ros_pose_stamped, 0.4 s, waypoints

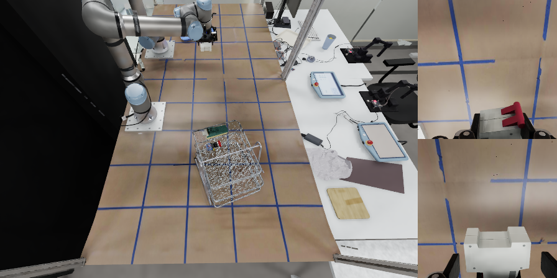R 412 -2 289, 0 34 -94, -100 0 0, 87. L 412 46 272, -1 -34 -94, 100 -5 0, 46. Camera 431 -1117 1005, 0 49 -87, 100 -1 -1
right_pose: {position: {x: 0.4120, y: -0.0021, z: 0.2893}, orientation: {x: -0.698, y: 0.695, z: 0.122, w: 0.123}}
right_gripper: {position: 0.0873}
left_pose: {position: {x: 0.4119, y: 0.0457, z: 0.2720}, orientation: {x: 0.713, y: 0.679, z: -0.125, w: 0.121}}
left_gripper: {position: 0.0455}

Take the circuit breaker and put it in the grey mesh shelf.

right_pose: {position: {x: 0.4121, y: -0.0021, z: 0.2893}, orientation: {x: -0.698, y: 0.695, z: 0.122, w: 0.122}}
right_gripper: {position: 0.0874}
left_pose: {position: {x: 0.4109, y: 0.0426, z: 0.2968}, orientation: {x: 0.716, y: 0.676, z: -0.126, w: 0.120}}
left_gripper: {position: 0.0055}
